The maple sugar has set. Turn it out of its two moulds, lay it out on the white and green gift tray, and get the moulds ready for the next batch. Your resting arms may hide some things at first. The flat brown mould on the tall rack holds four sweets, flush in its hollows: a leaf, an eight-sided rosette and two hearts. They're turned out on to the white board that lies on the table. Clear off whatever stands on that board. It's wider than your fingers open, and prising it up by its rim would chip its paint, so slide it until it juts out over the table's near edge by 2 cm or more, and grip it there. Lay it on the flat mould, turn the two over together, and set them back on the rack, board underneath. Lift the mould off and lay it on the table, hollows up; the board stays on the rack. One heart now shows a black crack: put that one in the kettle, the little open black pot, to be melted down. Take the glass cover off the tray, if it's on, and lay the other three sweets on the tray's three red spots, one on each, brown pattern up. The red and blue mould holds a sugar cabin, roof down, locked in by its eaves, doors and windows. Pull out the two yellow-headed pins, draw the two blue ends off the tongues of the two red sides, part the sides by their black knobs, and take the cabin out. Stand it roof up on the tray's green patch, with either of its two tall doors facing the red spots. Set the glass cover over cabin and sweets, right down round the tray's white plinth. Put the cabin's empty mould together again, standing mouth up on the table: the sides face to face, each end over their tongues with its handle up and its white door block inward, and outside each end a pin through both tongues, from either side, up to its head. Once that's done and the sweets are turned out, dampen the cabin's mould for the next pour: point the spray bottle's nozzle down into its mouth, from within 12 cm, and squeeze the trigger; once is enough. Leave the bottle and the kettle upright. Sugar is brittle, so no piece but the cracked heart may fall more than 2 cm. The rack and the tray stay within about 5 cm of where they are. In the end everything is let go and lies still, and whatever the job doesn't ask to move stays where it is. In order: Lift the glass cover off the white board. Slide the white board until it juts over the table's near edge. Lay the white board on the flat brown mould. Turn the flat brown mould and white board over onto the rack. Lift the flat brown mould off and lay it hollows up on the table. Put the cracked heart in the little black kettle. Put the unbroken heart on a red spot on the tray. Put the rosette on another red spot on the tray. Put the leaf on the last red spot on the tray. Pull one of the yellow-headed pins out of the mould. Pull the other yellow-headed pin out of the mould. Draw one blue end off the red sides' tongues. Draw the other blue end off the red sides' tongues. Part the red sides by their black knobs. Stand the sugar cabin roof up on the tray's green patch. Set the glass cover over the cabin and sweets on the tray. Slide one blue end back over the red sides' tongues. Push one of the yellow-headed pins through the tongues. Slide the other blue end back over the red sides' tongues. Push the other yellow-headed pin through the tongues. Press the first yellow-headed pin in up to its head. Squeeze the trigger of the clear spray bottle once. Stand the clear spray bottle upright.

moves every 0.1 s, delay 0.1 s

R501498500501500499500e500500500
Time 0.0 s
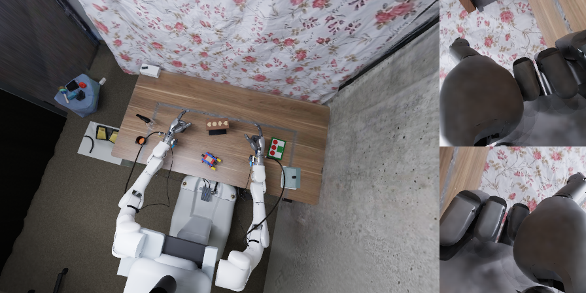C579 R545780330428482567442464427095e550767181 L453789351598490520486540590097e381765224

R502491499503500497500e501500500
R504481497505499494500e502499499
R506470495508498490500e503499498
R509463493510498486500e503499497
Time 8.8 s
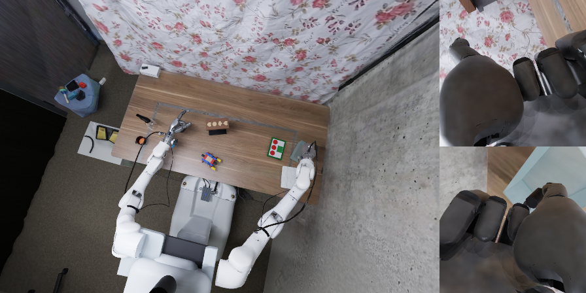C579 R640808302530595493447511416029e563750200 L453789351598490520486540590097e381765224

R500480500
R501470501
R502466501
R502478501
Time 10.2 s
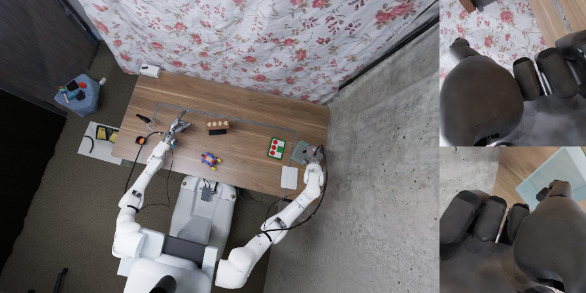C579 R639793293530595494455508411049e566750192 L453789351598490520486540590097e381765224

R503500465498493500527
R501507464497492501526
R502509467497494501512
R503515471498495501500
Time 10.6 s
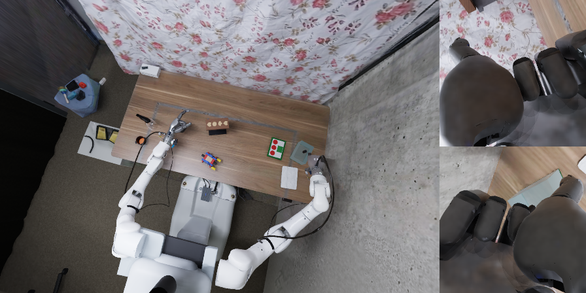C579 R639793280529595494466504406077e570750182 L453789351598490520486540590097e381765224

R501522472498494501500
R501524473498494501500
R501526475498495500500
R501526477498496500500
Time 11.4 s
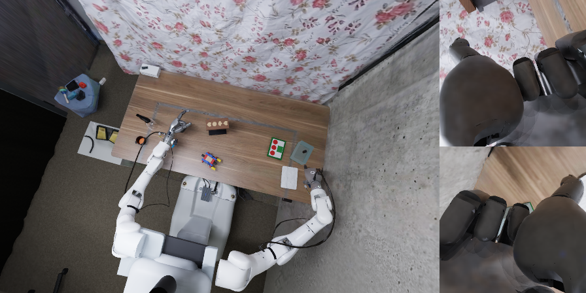C579 R639808263529596494478501402078e572749171 L453789351598490520486540590097e381765224

R499516496
R499514497
R499511498
R499510498
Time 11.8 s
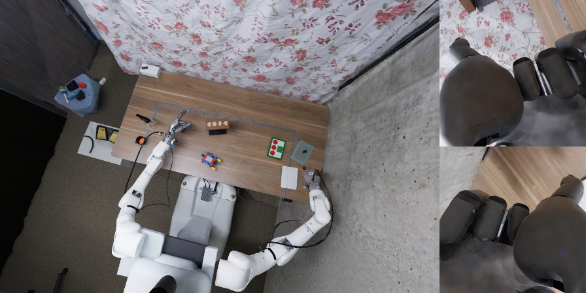C579 R639813262529596494479500402078e572750170 L453789351598490520486540590097e381765224

R499510498500499500500
R499510498
R499509498
R500505499
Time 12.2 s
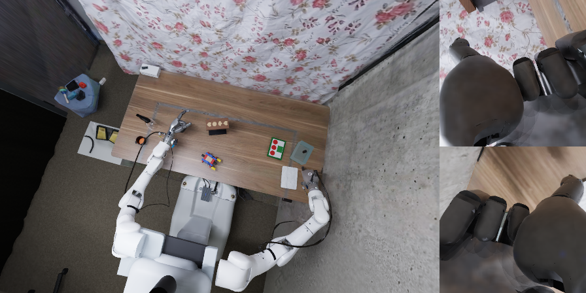C579 R639816261529596495480501402078e572750169 L453789351598490520486540590097e381765224

R500502499
hold
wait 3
R500504500
R500507500
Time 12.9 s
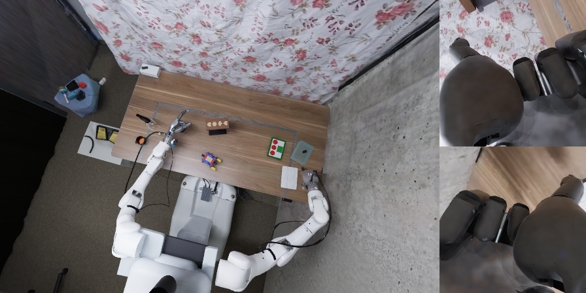C579 R639817261529596494480500402078e572750169 L453789351598490520486540590097e381765224

R499507499
R499507499
R499508500
R498508500
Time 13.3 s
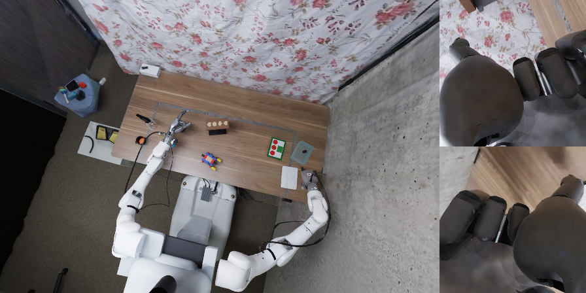C579 R639819261529595494480501402078e571750169 L453789351598490520486540590097e381765224

R498508500
R498508500
R498508499
R498508500
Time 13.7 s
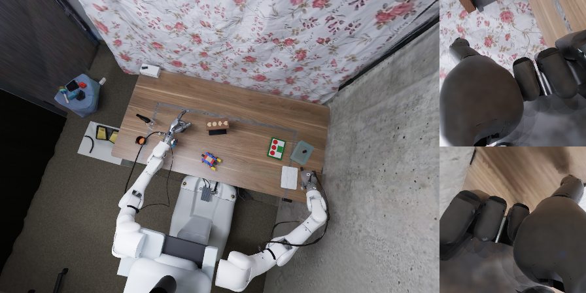C579 R639822261529595494480500402078e571751169 L453789351598490520486540590097e381765224

R499508500
R499509500
R499508501
R499507501
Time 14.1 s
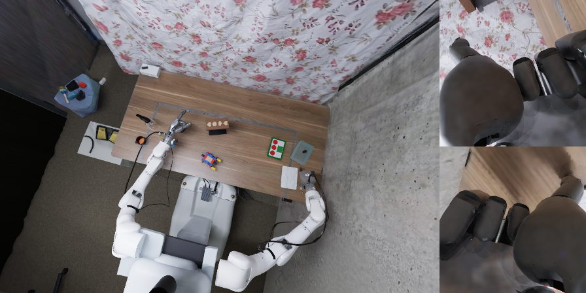C579 R639825261529595494480500402078e571751170 L453789351598490520486540590097e381765224

R499507501
R500500500
R500500500
hold
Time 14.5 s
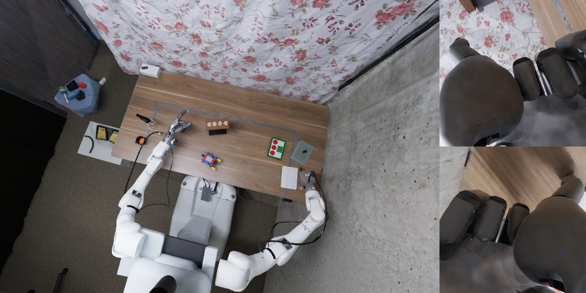C579 R639825261529596495480501402079e571751170 L453789351598490520486540590097e381765224

hold
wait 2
R495501501
R490501501
R483501506500493500500
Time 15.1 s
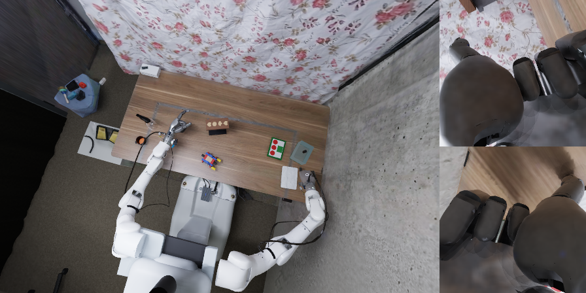C579 R638825261529595494480500402079e571751170 L453789351598490520486540590097e381765224

R479501510500487499500
R476501511499483498500
R474502510499481498500
R473502509500480498500
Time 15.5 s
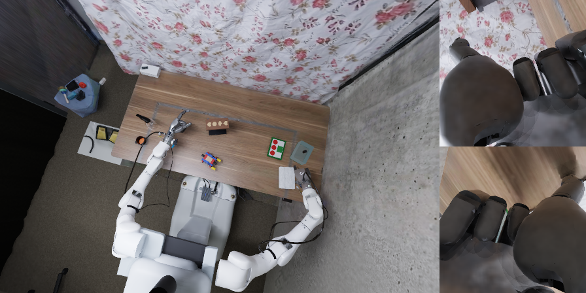C579 R630825265532595500498501400079e572749170 L453789351598490520486540590097e381765224

R474501507500480498500
R473502505499480498500
R473502504499481497500
R472502502500481498500
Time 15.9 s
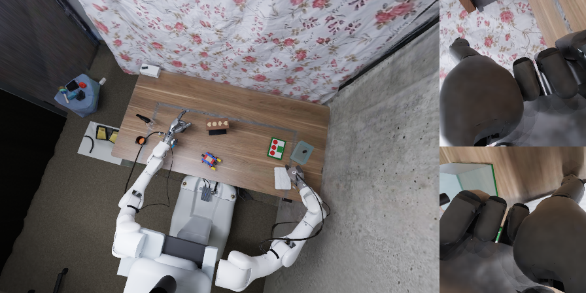C579 R620825268533594509526501403079e575745170 L453789351598490520486540590097e381765224

R471501500501480498500
R473502497500480497500
R472503496500481498500
R472504493500481498500
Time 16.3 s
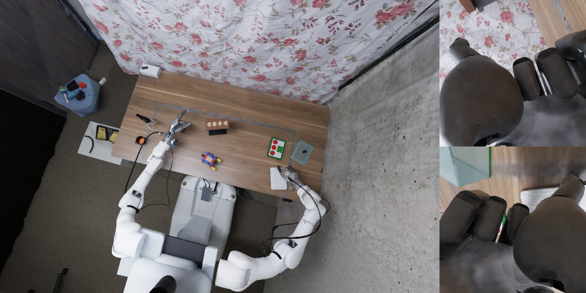C579 R610824268532592520551501414079e578741170 L453789351598490520486540590097e381765224

R472504491500480498500
R473504488500480499500
R473505487500481499500
R478506486500486498500
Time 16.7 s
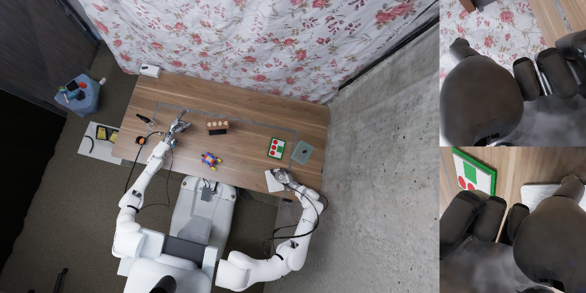C579 R600823266528591531572501431079e580737168 L453789351598490520486540590097e381765224

R479506485500489499500
R483506483499494500500
R487506482
R488507481e502493483
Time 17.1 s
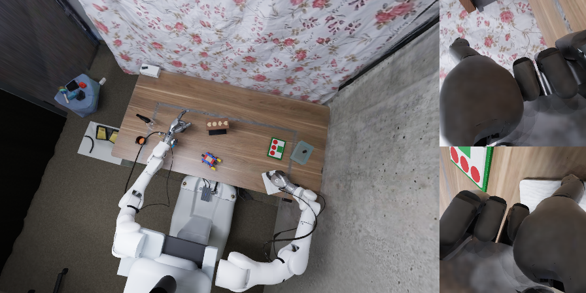C579 R594823262526590536580501440079e581735164 L453789351598490520486540590097e381765224

R489507481e501492483
R489507481499499500500
R489507481
R491507483
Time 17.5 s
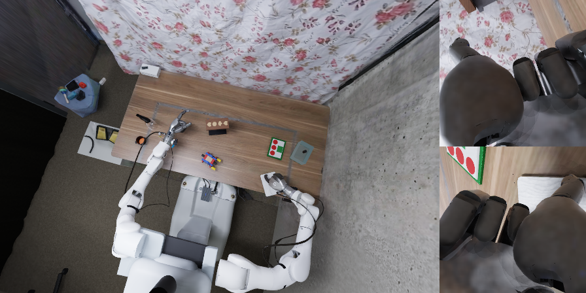C579 R591823258526589537580501441079e581733158 L453789351598490520486540590097e381765224

R492507485
R495506489
R497506492
R500496498
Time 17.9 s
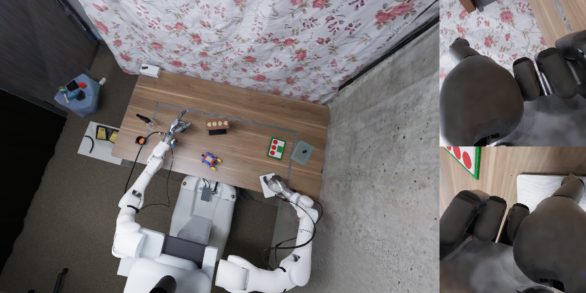C579 R589823255526589537581501441079e581731155 L453789351598490520486540590097e381765224

R503486502
R504468505e503493499
R503453507e503489496
R502465507
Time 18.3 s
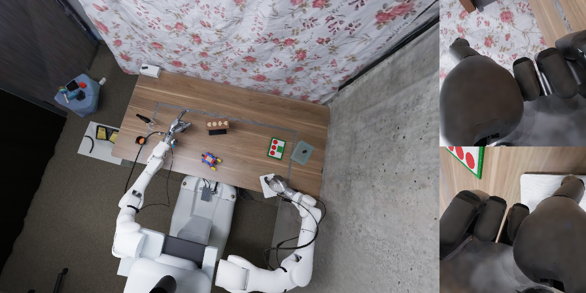C579 R590816255525591534581500441079e582730156 L453789351598490520486540590097e381765224

R502486504
hold
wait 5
R504502500499507502500
R508504500497514505500
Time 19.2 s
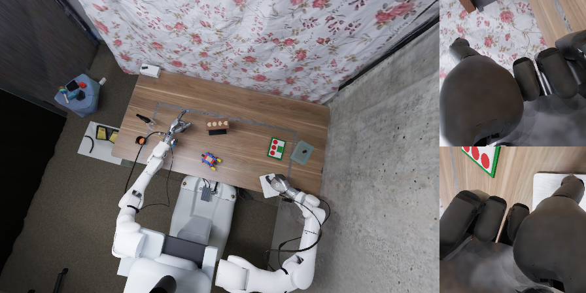C579 R591810256525590534580501439079e582728155 L453789351598490520486540590097e381765224

R510505500496517506500
R511504502497518506500
R511503502498518506500
R512503501497517506500
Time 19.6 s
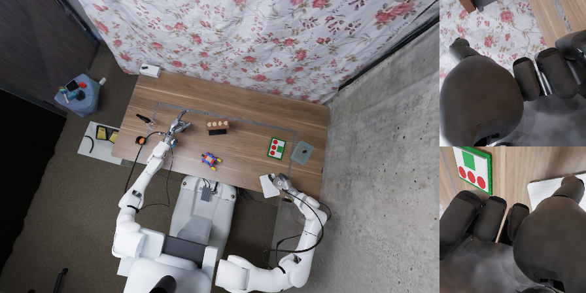C579 R594813256525594523563502422079e580734155 L453789351598490520486540590097e381765224

R512503502497517506500
R512502503497517506500
R511503502497518506500e498503498
R511503502497518506500e499500495
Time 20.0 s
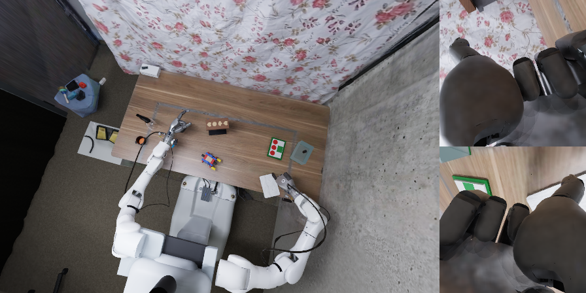C579 R598815256521597512542502409079e577740155 L453789351598490520486540590097e381765224

R512512498496517505500
R509518497496515505500
R506511499498510503500
R504508501499505501500
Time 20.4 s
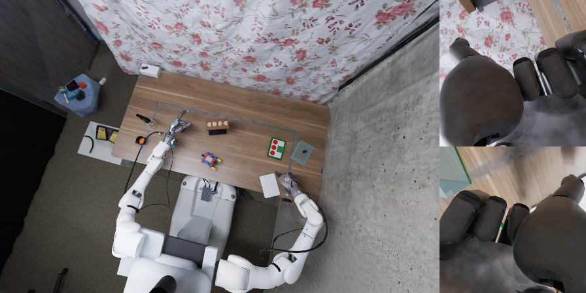C579 R602819256516599503521500402079e576742154 L453789351598490520486540590097e381765224

R502508502
R501510501
R500510501500501501500
R501508501
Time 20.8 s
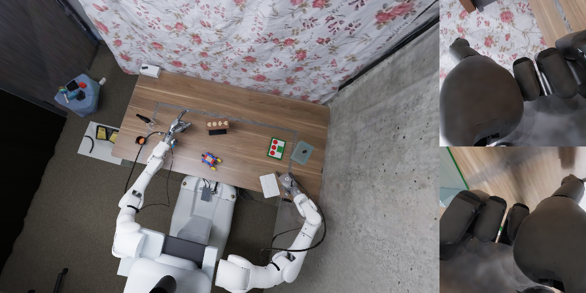C579 R603822256516599502518499402079e575744155 L453789351598490520486540590097e381765224

R501506501
R500506501
R500507501
R500506501
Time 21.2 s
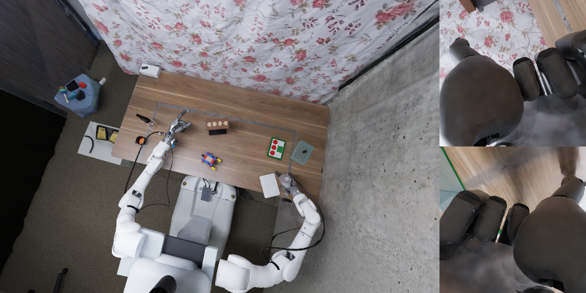C579 R603824256515599502518499402080e575744156 L453789351598490520486540590097e381765224

R500503501
hold
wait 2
R498502500499501500500
R496502500498501500500
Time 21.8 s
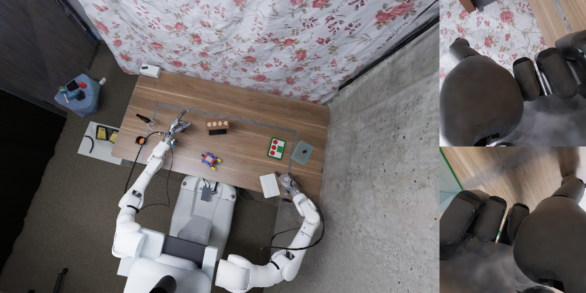C579 R603825256515599502518499402080e574745156 L453789351598490520486540590097e381765224

R494502499497501500500
R492502498497501500500
R493503499
R495503499
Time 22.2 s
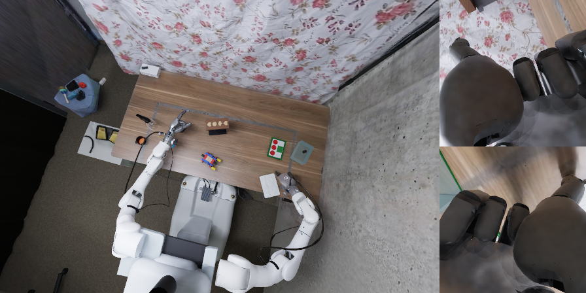C579 R602825256516599499515496401080e574745156 L453789351598490520486540590097e381765224

R496503498
R496503498
R496503498
R497503498
R497503498
R497503498
R497503498
R492503501500495501500
R487503503501491501500
R500500500500500500500
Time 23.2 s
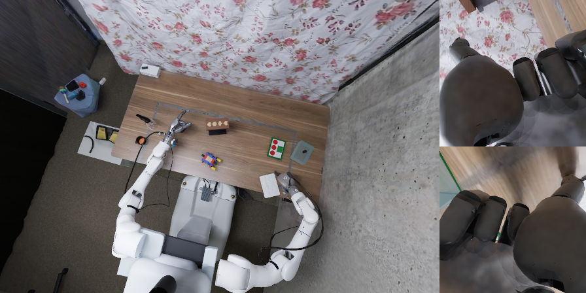C579 R601825256516599500518497402080e574746156 L453789351598490520486540590097e381765224

R500500500500500500500
R503500499
R502500500
hold
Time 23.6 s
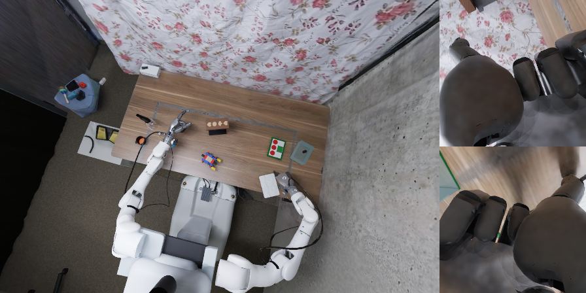C579 R600825257515599501519498402080e574745156 L453789351598490520486540590097e381765224

hold
R504499497
R507498494500502500500
R507498490500503500500
R505499489500503499500
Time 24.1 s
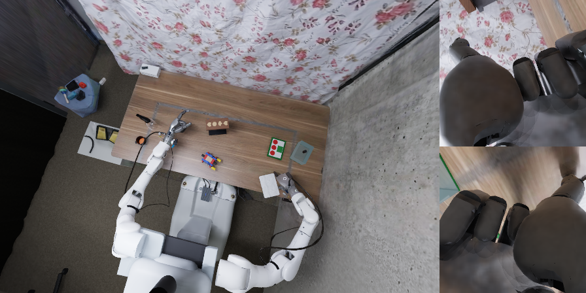C579 R600825255515599500519497402080e574745156 L453789351598490520486540590097e381765224

R498499496500498499500
R492499504500493500500
R487499508500489500500
R486500510500488500500
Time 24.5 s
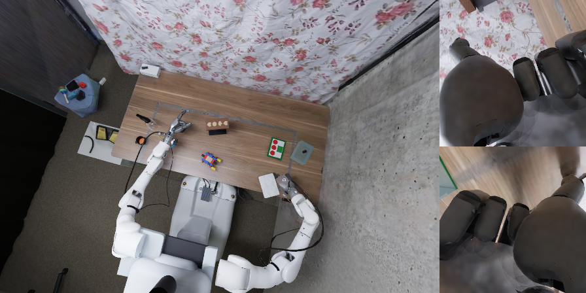C579 R598825254515599501524498403080e575744155 L453789351598490520486540590097e381765224

R486500509500487500500
R486500509500487500500e510487516
R486500508500488499500e510486515
R486500506499488499500
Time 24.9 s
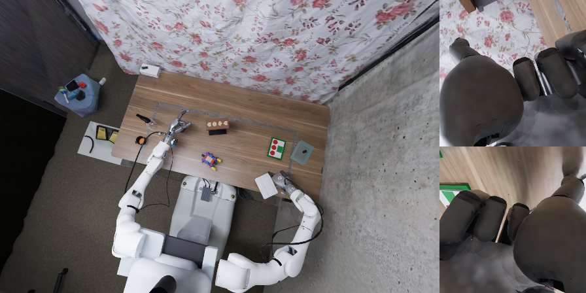C579 R592825258514599504541498409080e578741162 L453789351598490520486540590097e381765224

R485500506500487499500
R483500506500487500500
R484500505500488500500
R483499505500488500500e506489516
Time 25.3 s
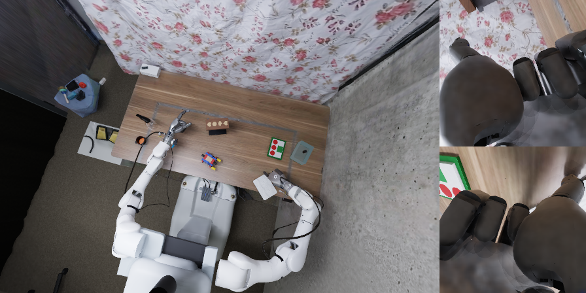C579 R586825260514599507556498417080e580738168 L453789351598490520486540590097e381765224

R483499504499487500500e506488515
R484500502499487499500
R484500502500487500500
R482500501500487500500
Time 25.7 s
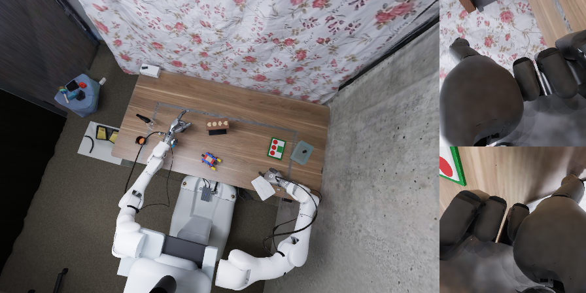C579 R580825261513599509570497428080e581735173 L453789351598490520486540590097e381765224

R488500501500493500500
R487500499500494501500
R488500498500493501500e503493504
R489500498500493500500e503492504
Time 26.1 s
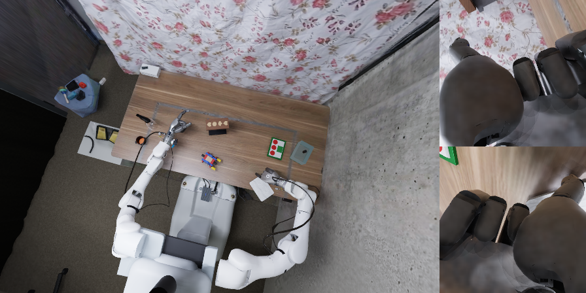C579 R575825261511599510578498437080e581734176 L453789351598490520486540590097e381765224

R495500499500496499500
R497500497
R496500495
R496500493
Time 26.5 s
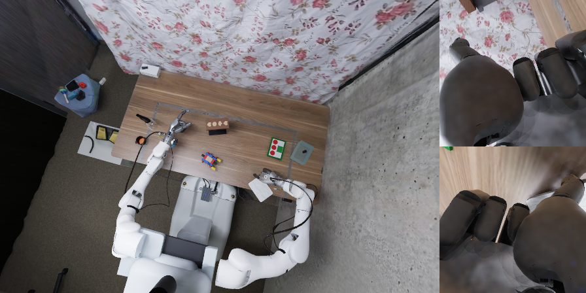C579 R572825260511599511581498441080e582732176 L453789351598490520486540590097e381765224

R496500493
R497500494
R499500497
hold
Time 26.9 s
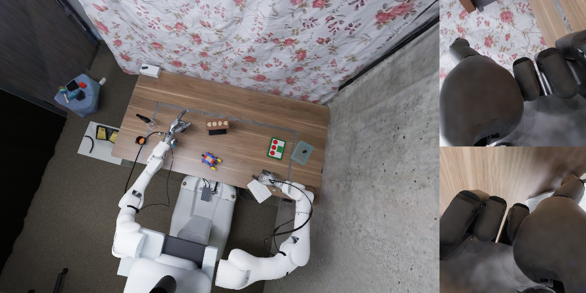C579 R571825258511599511581498441080e583732174 L453789351598490520486540590097e381765224

hold
hold
R505488502
R509476505
R508469508502504505500
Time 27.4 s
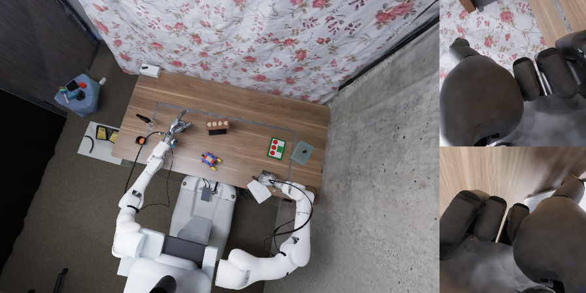C579 R571824257511599509581497441080e583731173 L453789351598490520486540590097e381765224

R503469507504508509500
R502481501504511512492
R501491498504512514492
R500495496503512514493
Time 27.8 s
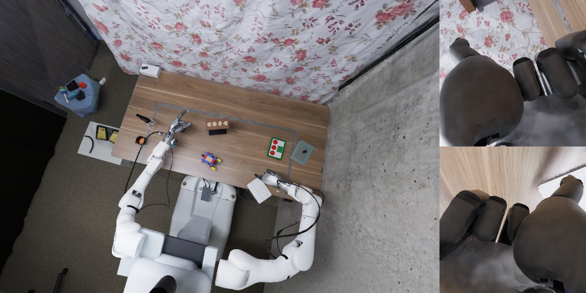C579 R571814258497599514573511433075e584728171 L453789351598490520486540590097e381765224

R500495496503512514500
R500494498504513515494
R500495497504513515500
R499496496504513515494
